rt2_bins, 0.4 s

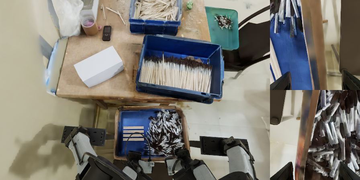R -70 -159 -134, 18 18 -97, 93 29 22, 57. L -99 73 -140, 19 -12 -97, -98 4 -20, 61. Camera 8 58 729, 33 6 -94, 7 -100 -3

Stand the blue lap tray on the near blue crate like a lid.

0 130 128 118 128 128 127 108 130 129 119 128 128 128 99
